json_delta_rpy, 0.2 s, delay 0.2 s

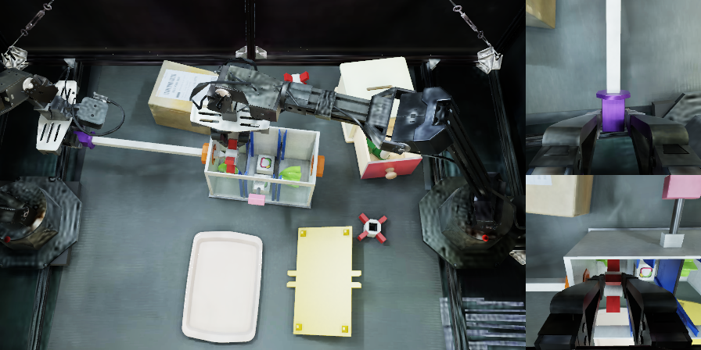R 143 35 128, 0 0 -100, -13 -99 0, 18. L 161 361 110, -1 -17 -99, -99 12 -1, 24. Camera -308 -24 1066, 37 0 -93, 0 -100 0

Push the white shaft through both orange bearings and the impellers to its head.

{"right": {"grip": 0.00}, "left": {"position": {"x": -0.4, "y": -7.1, "z": 0.4}, "grip": 0.00}}
